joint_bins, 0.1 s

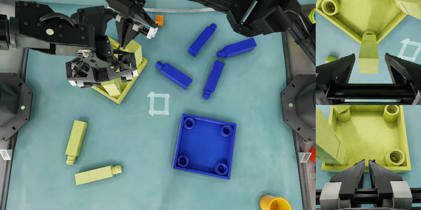R joints -33 64 -53 48 84 -101, 194 104 44, -64 38 -67, 51 86 1, 5. L joints 9 3 22 0 65 -91, 50 124 125, 0 0 -100, 17 -99 0, 52. Camera -131 7 668, 21 -1 -98, 0 -100 1

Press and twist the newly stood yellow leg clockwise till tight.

128 128 129 128 128 128 17 128 128 128 128 128 128 167
